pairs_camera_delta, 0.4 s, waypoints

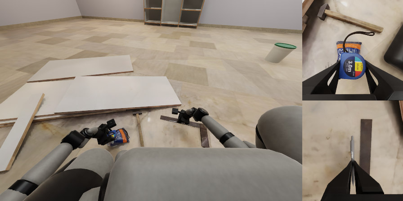R 218 167 771, -36 58 73, 25 -69 67, 7. L -254 228 634, 41 41 81, 53 62 -58, 60. Base. Camera 738, 2 -69 -72

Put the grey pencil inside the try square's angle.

R: position x=+0 y=+0 z=+1 grip=-3 | L: position x=+0 y=+0 z=+0 rotation rx=-0.2 ry=-0.2 rz=-0.1 grip=-41 | base forward=-1 left=-13 turn_left=+0.0
